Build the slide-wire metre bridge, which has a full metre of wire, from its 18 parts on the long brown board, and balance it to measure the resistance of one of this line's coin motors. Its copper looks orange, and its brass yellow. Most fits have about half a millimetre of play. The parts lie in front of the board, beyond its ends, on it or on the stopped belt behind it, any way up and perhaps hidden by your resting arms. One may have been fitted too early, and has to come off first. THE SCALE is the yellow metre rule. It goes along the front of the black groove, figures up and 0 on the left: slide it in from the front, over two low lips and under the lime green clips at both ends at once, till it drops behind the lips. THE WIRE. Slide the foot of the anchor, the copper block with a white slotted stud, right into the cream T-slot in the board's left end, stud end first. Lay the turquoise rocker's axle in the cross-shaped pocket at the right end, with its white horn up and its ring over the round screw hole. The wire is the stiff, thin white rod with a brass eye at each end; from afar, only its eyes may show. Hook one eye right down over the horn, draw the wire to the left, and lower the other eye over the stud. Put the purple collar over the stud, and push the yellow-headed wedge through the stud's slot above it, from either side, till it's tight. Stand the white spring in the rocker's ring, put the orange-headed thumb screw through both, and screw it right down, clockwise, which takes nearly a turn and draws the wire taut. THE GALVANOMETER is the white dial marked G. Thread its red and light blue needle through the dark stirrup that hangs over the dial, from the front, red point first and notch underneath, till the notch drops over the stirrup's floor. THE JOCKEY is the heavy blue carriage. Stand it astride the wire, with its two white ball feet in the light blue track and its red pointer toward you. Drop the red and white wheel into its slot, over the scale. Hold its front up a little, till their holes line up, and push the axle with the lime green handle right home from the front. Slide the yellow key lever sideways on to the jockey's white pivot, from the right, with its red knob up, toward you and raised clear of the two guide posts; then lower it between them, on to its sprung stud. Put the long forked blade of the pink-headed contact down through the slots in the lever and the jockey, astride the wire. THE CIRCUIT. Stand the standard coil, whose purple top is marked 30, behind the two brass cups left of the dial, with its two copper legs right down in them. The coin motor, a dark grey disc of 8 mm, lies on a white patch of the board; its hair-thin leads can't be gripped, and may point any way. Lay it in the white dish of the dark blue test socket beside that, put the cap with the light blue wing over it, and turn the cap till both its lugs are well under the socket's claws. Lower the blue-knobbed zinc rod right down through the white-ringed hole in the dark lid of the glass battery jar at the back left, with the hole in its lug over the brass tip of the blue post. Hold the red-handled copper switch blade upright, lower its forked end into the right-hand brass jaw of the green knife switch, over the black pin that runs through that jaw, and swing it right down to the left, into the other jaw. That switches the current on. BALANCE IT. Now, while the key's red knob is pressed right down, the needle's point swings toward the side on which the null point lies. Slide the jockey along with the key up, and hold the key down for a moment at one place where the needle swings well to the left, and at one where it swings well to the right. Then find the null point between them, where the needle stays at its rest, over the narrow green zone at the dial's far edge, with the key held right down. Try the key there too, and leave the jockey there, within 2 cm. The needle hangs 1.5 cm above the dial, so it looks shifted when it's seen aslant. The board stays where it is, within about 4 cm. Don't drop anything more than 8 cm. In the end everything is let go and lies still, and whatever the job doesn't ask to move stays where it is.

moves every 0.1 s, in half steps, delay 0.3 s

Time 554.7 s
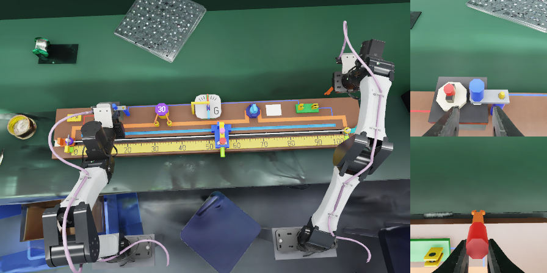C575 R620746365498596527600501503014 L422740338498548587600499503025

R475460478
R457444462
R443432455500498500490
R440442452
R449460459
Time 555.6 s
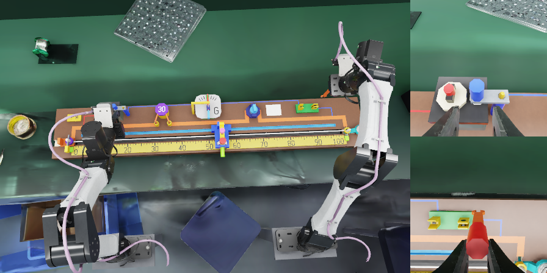C575 R610733356497596528600501506014 L422740338498548587600499503025

R482498488
R482500488
R483500490
R484500494
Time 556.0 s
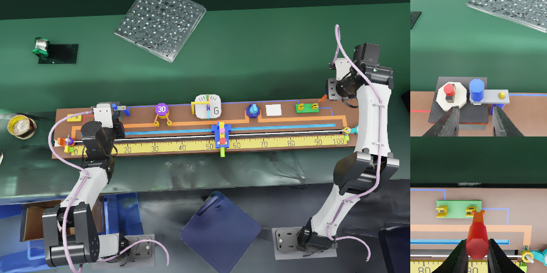C575 R608732352498597526600501505014 L422740338498548587600499503025

R489506500
R493512503
R493512505
R495508504
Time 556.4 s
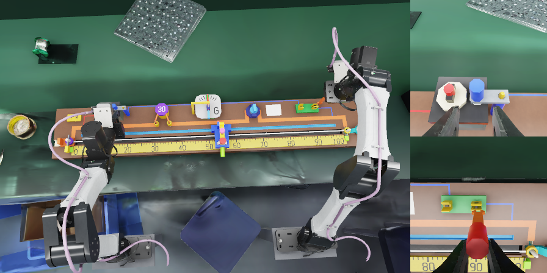C575 R606732350498597526600501505014 L422740338498548587600499503025

R495504504
R494504502
R494504502
R494502502
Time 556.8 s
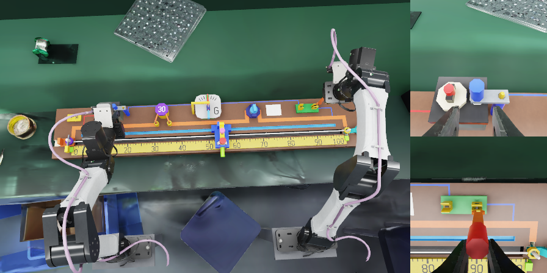C575 R606733350498596526600501505014 L422740338498548587600499503025

R494500502
R496500502
hold
hold
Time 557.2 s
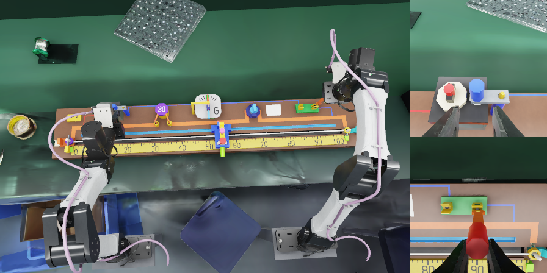C575 R605733350498596526600501504014 L422740338498548587600499503025

hold
R499504498
R500508500
R502510499
R501512502
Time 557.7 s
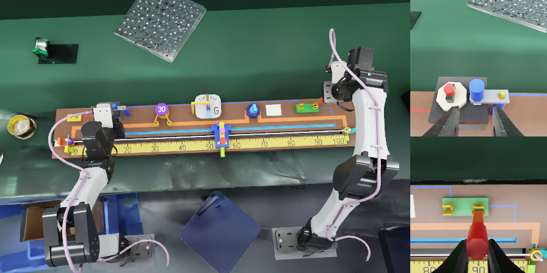C575 R605733350498596527600501504014 L422740338498548587600499503025

R501514502
R501516502
R501512502
R501508502
